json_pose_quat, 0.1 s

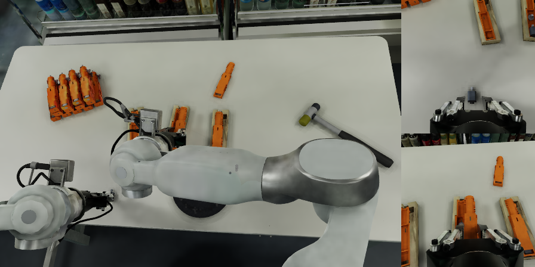R 553 -11 48, 62 -7 -78, -11 -99 0, 25. L 371 163 36, 35 -1 -94, -3 -100 0, 33. Camera 154 -205 872, 42 15 -90, 6 -99 -13
{"right": {"position": [0.553, -0.011, 0.048], "rotation": [0.017, 0.941, -0.052, 0.333], "gripper": 0.025}, "left": {"position": [0.371, 0.163, 0.036], "rotation": [0.004, 0.984, -0.016, 0.177], "gripper": 0.033}}

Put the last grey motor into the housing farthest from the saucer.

{"right": {"position": [0.566, 0.003, 0.040], "rotation": [0.022, 0.937, -0.054, 0.345], "gripper": 0.012}, "left": {"position": [0.376, 0.165, 0.018], "rotation": [0.001, 0.984, -0.016, 0.175]}}
